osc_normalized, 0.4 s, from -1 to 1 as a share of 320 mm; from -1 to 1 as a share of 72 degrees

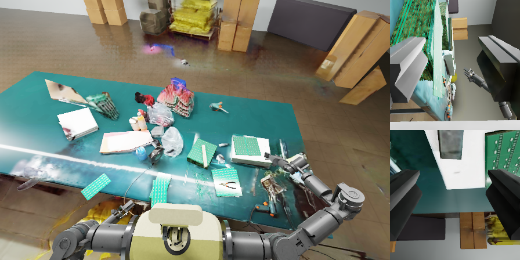R 611 -632 166, 71 -14 -69, 20 98 1, 54. L 218 350 113, 76 -64 -2, -2 -5 100, 43. Camera -65 -49 1236, 64 1 -77, 5 -100 2

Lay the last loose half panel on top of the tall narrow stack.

[0.000, 0.000, 0.000, 0.000, 0.000, 0.000, -0.44, 0.152, 0.647, -0.146, 0.052, -0.040, 0.447, -0.19]
